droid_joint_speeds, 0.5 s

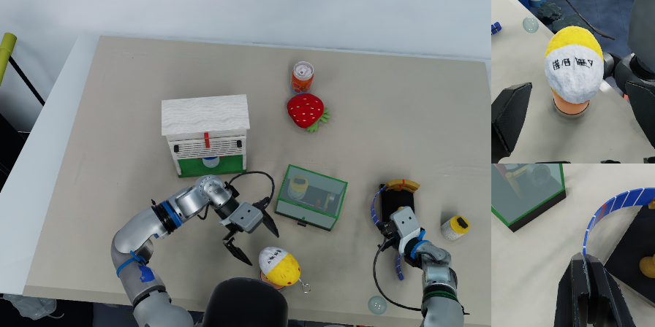R joints -42 -85 60 23 73 1 44, 308 -300 55, 63 45 -63, 57 -82 -1, 2. L joints -72 57 -60 2 -49 6 -79, 208 -11 154, -55 -68 -49, -78 62 2, 81. Camera -34 12 1058, 44 3 -90, 7 -100 1

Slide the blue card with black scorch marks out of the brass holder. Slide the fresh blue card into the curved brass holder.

[0.01, 0.00, 0.00, -0.01, 0.00, -0.01, -0.01, 1.00, 0.00, 0.00, 0.00, 0.00, 0.00, 0.00, 0.00, 0.00]
